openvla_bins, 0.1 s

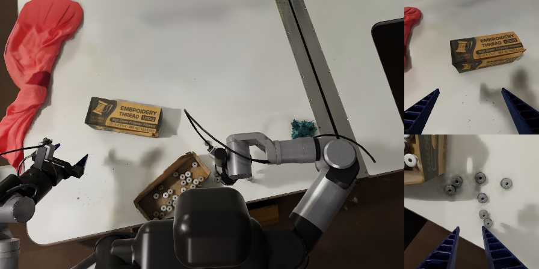R 122 151 1136, 0 29 96, 64 -73 22, 38. L -437 55 1025, 27 -55 79, 94 33 -9, 103. Camera 1221, 1 -29 -96

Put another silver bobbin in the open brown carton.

135 129 133 128 127 127 95 128 128 128 128 128 128 255
